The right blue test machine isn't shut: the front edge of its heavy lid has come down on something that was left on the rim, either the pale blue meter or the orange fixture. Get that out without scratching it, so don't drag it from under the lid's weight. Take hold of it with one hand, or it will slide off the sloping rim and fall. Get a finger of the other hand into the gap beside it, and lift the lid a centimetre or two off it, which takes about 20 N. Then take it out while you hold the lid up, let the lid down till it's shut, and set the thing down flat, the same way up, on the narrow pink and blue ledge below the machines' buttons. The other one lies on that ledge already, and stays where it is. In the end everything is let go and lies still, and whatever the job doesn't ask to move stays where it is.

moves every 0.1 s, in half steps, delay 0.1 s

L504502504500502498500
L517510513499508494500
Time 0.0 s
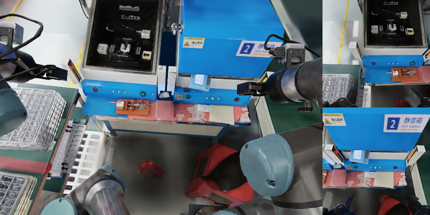C561 R573617328502589546600500496088 L422615338504587549600500491088

L539522527499516486500
L566538544500526476500
L596552560499538464500
L627564571500548454500
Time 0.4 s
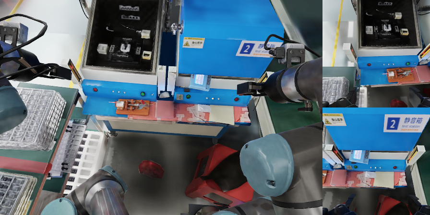C561 R573617328502589546600500496088 L429619343516586548598492482088

L655570577501556442500
L684572580502560434500
L706570576501562424500
L723566573503562415500
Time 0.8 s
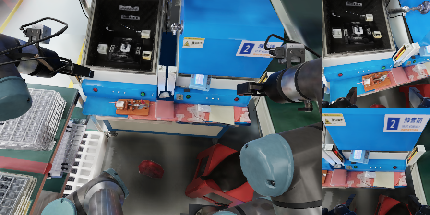C561 R573617328502589546600500496088 L449627353549577540585467459088

L735560564502558409500
L740554557500554404500
L739548551499546400500
L733546546495536398500
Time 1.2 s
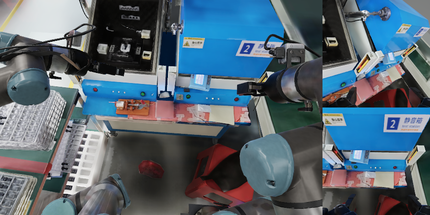C561 R573617328502589546600500496088 L474633360579555527559443443088

L721548545493524400500
L705556544487514403500
L689566544484502409500
L672582543479494418500
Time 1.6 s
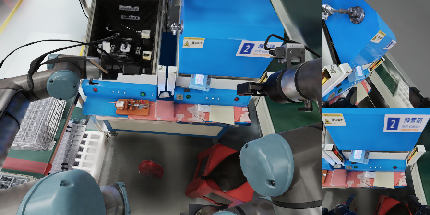C561 R573617328502589546600500496088 L503640366598513516520422441088

L654600541475484426500
L638618538472476436500
L621634533469472449500
L605646527468468459500
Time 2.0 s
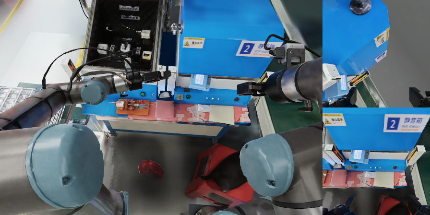C561 R573617328502589546600500496088 L519650370597489522502414449088

L590654518467468471500
L577654511470468479500
L562648502473470486500
L550634498475474492500
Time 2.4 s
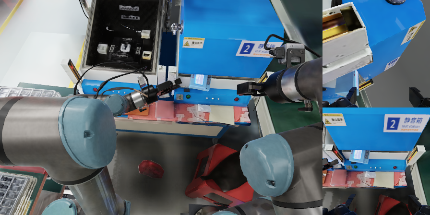C561 R573617328502589546600500496088 L531670372591481538497408461088

L538614495480478498500
L526586494486484499500
L516556495490490501500
L510534495494494501500
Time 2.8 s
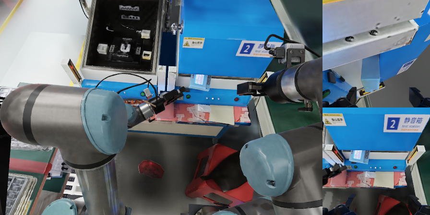C561 R573617328502589546600500496088 L534680372588483545498406467088

L504518498
L502510498
L502506498
L502504498
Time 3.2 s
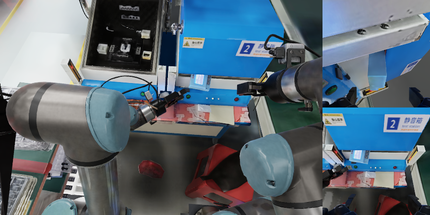C561 R573617328502589546600500496088 L534682372587483547499405468088

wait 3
R500502504
R497504514
R497510532504500502500
R495520553506500501500
R493530575508500501500
R492540593512500501500
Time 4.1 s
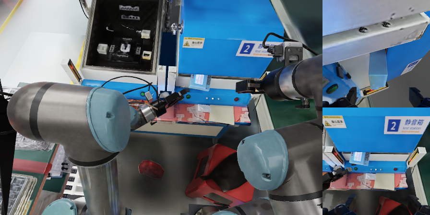C561 R573619334502588548600500496088 L535682372587484547499405469088

R494550611514500503500
R495560623516500503500
R500570633518500502500
R504580638520500502500
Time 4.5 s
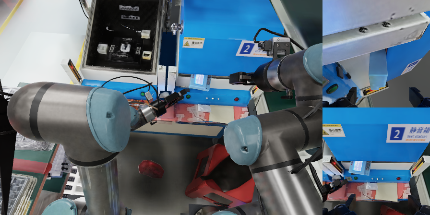C561 R572625346501585553600501496088 L535682372587484547499405469088

R510588638520500502500
R516596635522500502500
R521604629524502500500
R529610620524502500500
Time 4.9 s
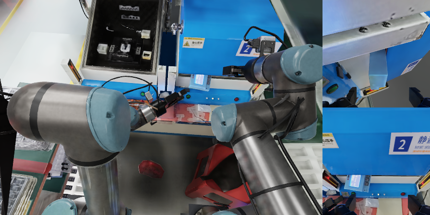C561 R573637365501579561600503496088 L535682372587484547499405469088

R534614609526502500500
R539614595526502498500
R543614580526500498500
R546610566524500498500
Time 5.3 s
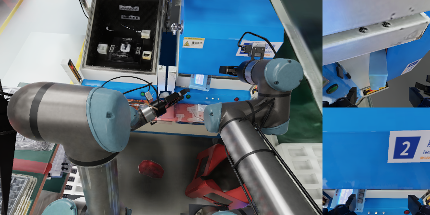C561 R577648376502573568600503495088 L535682372587484547499405469088

R547606552524500498500
R548600538522502496500
R546594526522502496500
R543586514520502496500
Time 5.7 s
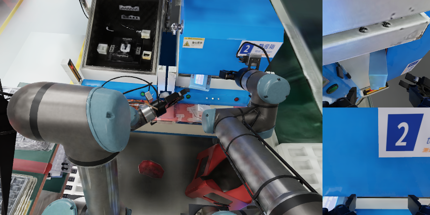C561 R583661383503566575600502495088 L535682372587484547499405469088

R541576506518502496500
R536564499516502497500
R530554495514502497500
R524542494512500497500
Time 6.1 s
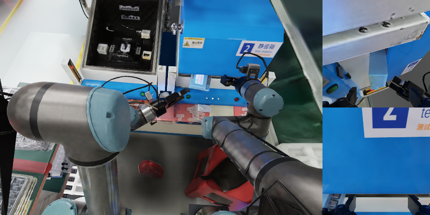C561 R588670383504560580600501494088 L535682372587484547499405469088

R518530494508500497500
R512520497
R508512497
R504508498
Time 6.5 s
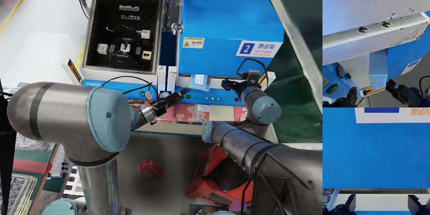C561 R589673383505557582600500494088 L535682372587484547499405469088

R502504498
hold
hold
hold
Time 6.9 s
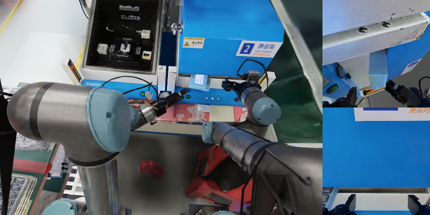C561 R589673383505557582600500494088 L535682372587484547499405469088

R500504502500500500494 L502500504500496498500
R500506504500500500494 L505498506500490496500
R501510510500500500469 L511498511499476492500
R503512514500500500469 L519498514497464488500
R504514520500500500460 L526498518497452484500
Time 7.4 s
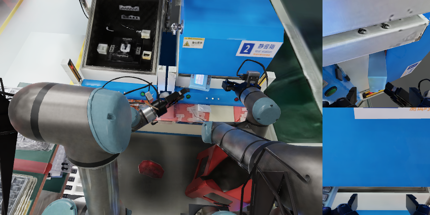C561 R589674383505557582600500494075 L536681373582481554499405469088

R504514522500500500460 L528500520496446482500
R504512518500500500463 L521500514497454486500
R502512518500500500460 L519502514497460488500
R501510516500500500461 L518502517497464490500
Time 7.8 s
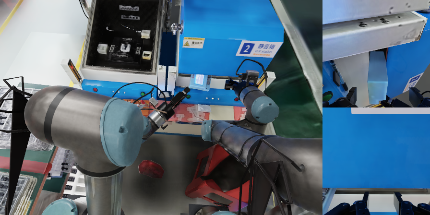C561 R590675385505557582600500494042 L538681375570477568499405469088

R501510516500500500465 L518502519497466490500
R501508514500500500473 L515502515497474492500
R501508512500500500481 L513502515497480494500
R501508512500500500492 L511502515500484496500
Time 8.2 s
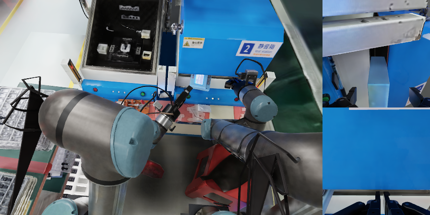C561 R590677387505558582600500494007 L540680377560475576499405470088

R501506512500500500493 L511502515500488496500
R501506510500500500493 L511502515500488496500
R501506510 L511504515500490496500
R501504508 L509504511500492498500
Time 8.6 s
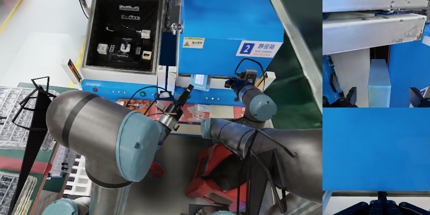C561 R590677388505558582600500494001 L541680379555474579499405470088

R501504508 L507504511500494498500
R501504508 L507504511
R501504508 L505504510
R501504508 L505502510498496500500
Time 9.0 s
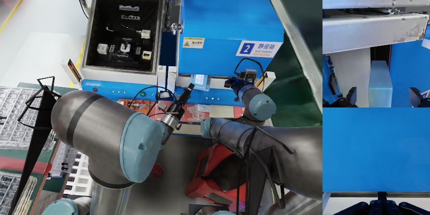C561 R590678389505558582600500494000 L542680381553473581499405469088

R501504506 L505502510
R501502506 L505502508
R501502506 L505502508
R501502506 L505502508
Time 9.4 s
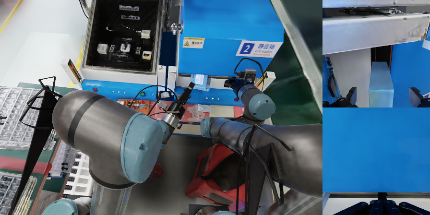C561 R590678390505558582600500494000 L542680382552474581499405470088

R501502506 L505504506
R500502504 L505504506500498500492
R500502504 L505504506500498500492
R500502504 L505504506500500500492
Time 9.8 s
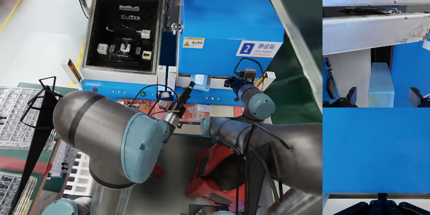C561 R590679390505558582600500494000 L543680383551474582499405470085

R500502504 L505504506
R500502504 L505504506
R500502504 L505504508
R500500504 L503504508
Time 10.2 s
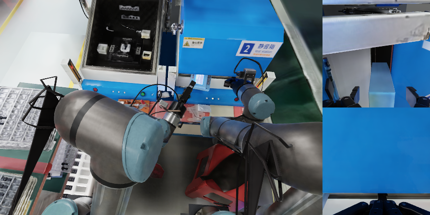C561 R590679390505558582600500494000 L543679384551473582499405470080

L501504506498500500460
L500504504498500500460
L500504502498500500460
hold
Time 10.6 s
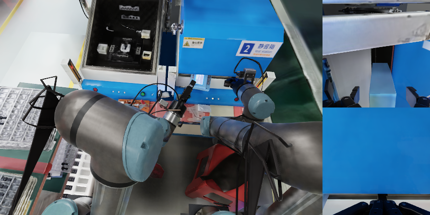C561 R590679391505558582600500494000 L543680384551474582499405470069

L500502500500500500460
L500502500500500500460
L500502500500500500460
L500502500500500500460
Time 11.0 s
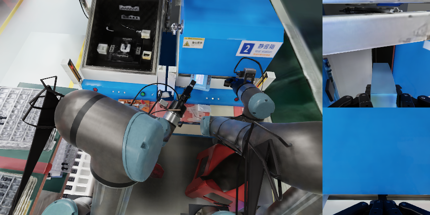C561 R590679391505558582600500494000 L543680385551474582499405470041

L500502500500500500460
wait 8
R500498500
R500496502
R500490500
R500484500
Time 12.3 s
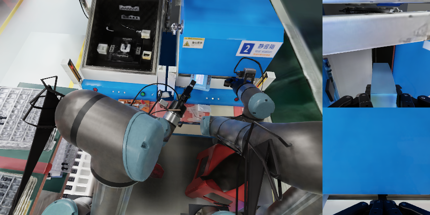C561 R590679391505558581600500494000 L543680385551474582499405470041

R500478500
R500478498
R500478498
R500476498
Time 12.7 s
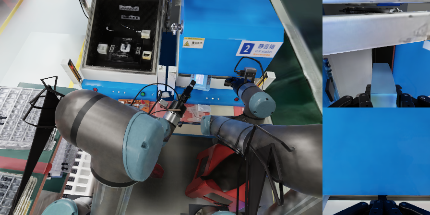C561 R590678390505559581600500494000 L543680385551474582499405470041

R500474498
R500474500 L500500498
R500474500
R500476500 L500498498
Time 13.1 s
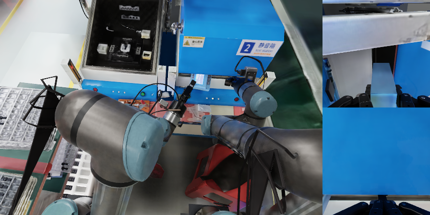C561 R590676390505559581600500494000 L543680385551474582499405470041

R500476500
R500478500
R500478500
R500480500 L500496498
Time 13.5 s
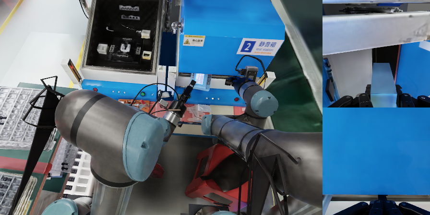C561 R590675389505559581600500494000 L543680385551474582499405470041

R500480500 L500496498
R500480500 L500494498
R500482500 L500494498
R500478500 L500492498
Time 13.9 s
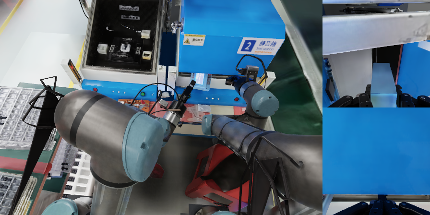C561 R590674389505559581600500494000 L543680384551474582499404471041

R500476500 L500490496
R500478500 L500490498
R500480500 L500490498
R500482502 L502490498
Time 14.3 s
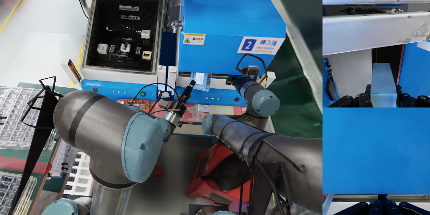C561 R590673389505559581600500494000 L543680384551475582499404471041

R500484502 L502492498
R500486502 L502492498
R500488502 L502492498
R500488502 L502492498
R500488502 L502492500
R500488502 L502494500
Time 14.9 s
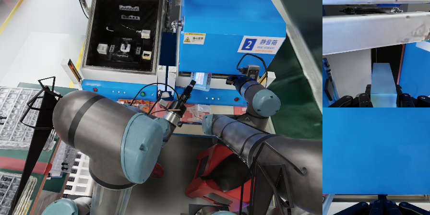C561 R590673389505559581600500494000 L543679384551474582499404471041

R500488504 L502496500
R500488504
R500488504
R500490504
R500490504
R500490504
R500490504
R500490504
R500490504
R500492504
R500492504
R500492504
R500492504
R500492504 L497502494
R500492502 L499504488
R500492502 L498506478
R500492502 L497508468
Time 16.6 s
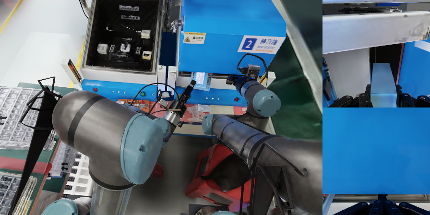C561 R590672389505558581600500494000 L543679383551474582499405470041

R500492502 L496510460
R500492500 L496510454
R500494500 L496512452
R500494500 L498512452
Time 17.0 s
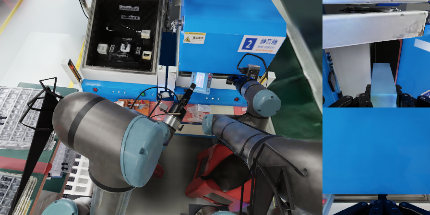C561 R590672389505558581600500494000 L543680379551474582499404470041

R500496500 L498512452
L498510454
L496512454500498500490
R500498500 L496514454498496500490
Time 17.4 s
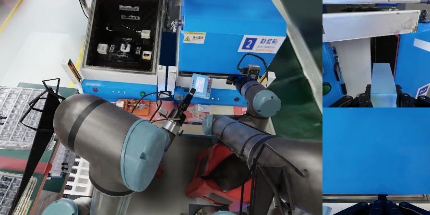C561 R590672388505558581600500494000 L543682373551474582499404470041

L494514458
R500502500 L492518461494492501490
R500506500 L491522463490488499490
R500508500 L491522467490486499490
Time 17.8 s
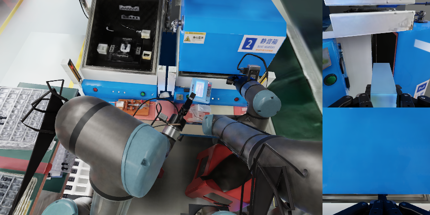C561 R590672388505558582600500494000 L542684368549476584500404472041

R500512502 L489528469486484499490
R500516502 L489532471484482499490
R498520502 L490532473484482499490
R498526504 L489534471482480500490
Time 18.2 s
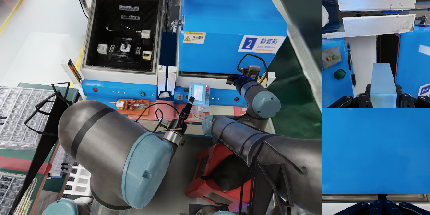C561 R590672389505557582600500494000 L540688364542481589501402478041

R499530506 L489534471482478498490
R501530506 L490532473482478498490
R499532508 L490534473482478498490
R499532508 L490536473482478498490
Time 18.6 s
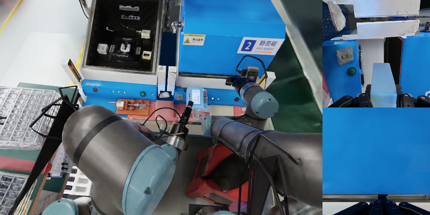C561 R590675389505557582600500494000 L539692361534488593502401486041

R499532510 L492534475484480497490
R499530510 L492538475484478495490
R499530510 L490542475482478496490
R501528508 L490540475484480495490
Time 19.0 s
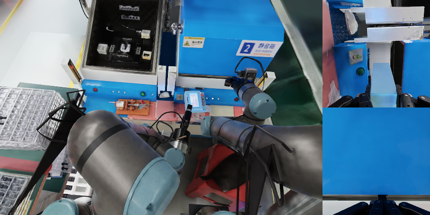C561 R590678390505557582600500494000 L538696358525494597501400493041

R501526506 L490542477486478497490
R500524502 L490542477490478497490
R500524500 L490544477492478499490
R500522498 L490546477494478499490
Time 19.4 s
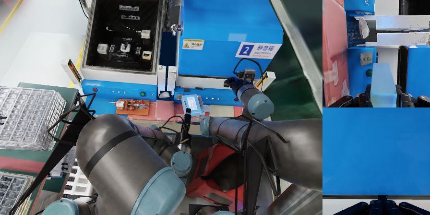C561 R590680391505557582600500494000 L537700356518498598500400498041

R500522496 L492544477496478498490
R500522496 L492540481496480498490
R499520494 L493538485498484500490
R500518496 L493536487498486500490
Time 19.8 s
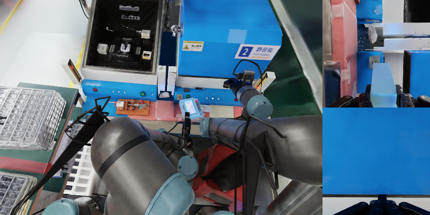C561 R590682391505557582600500494000 L536705353509500600500400500041

R499516494 L495534490498488500490
R500516496 L495532492500490500490
R500514496 L497526494500492500490
R500514496 L498524496
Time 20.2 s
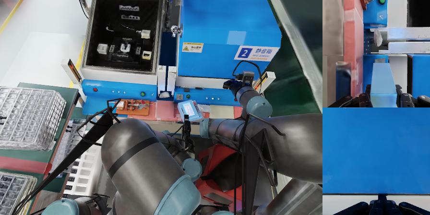C561 R590683390505557582600500494000 L536709352504500600500400500041

R499512494 L498524498
R499512494 L498522498
R499512494 L498522500
R499512494 L498520500
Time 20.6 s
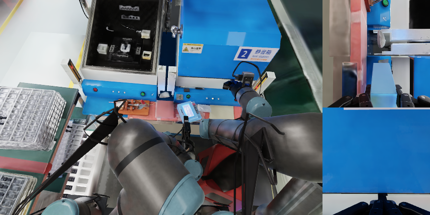C561 R590683390505557582600500494000 L535711352503500600500400500041

R499510494 L498518500
R499510494 L498516500
R499510494 L498516502
R499510492 L498514502
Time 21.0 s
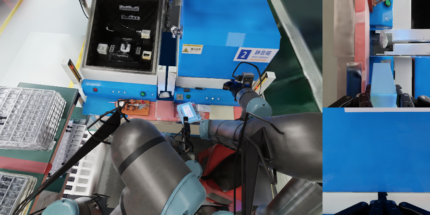C561 R590684390505557582600500494000 L535712352503500600500400500041

R499508492 L498514502
R499508490 L498512502
R499508490 L498512502
R497506490 L498510502
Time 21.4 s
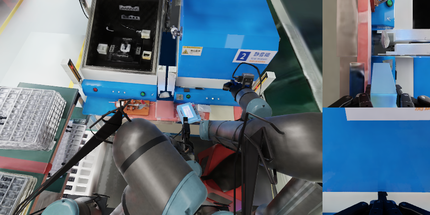C561 R590684389505557582600500494000 L535714352503500600500400500041

R497506490 L500510502
R497506490 L500508502
R497506490 L500506502
R497506490 L498506500
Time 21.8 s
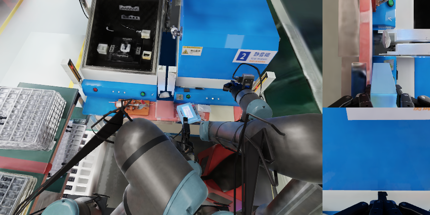C561 R590684388505557582600500494000 L535714352503500600500400500041

R499506490 L498504500
R499506490 L498504500
R499506490
R497506492
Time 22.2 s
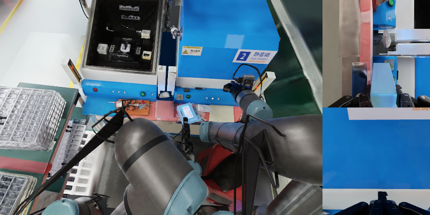C561 R590684387505557582600500494000 L535715352503500600500400500041

R497506494
R498506496
R498506498
R498506498
R500506498
R500506498
R500506498
